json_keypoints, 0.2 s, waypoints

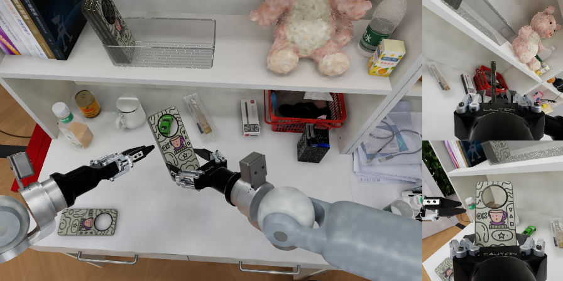R 477 79 268, 52 73 -44, 68 -67 -30, 80. L 464 150 326, 68 -67 -30, -30 -63 72, 43. Camera 170 -18 922, 48 4 -88, 8 -100 0
{"right": {"points": [413.9, -9.0, 320.7, 442.8, 112.2, 283.6, 510.7, 45.6, 253.3]}, "left": {"points": [382.3, 230.3, 362.2, 454.8, 130.5, 348.9, 473.6, 170.2, 303.5]}}

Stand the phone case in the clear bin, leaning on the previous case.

{"right": {"points": [414.6, -9.4, 322.2, 447.5, 108.1, 283.9, 507.7, 49.2, 257.1]}, "left": {"points": [394.1, 220.4, 357.5, 466.8, 120.9, 343.8, 485.3, 160.0, 299.1]}}
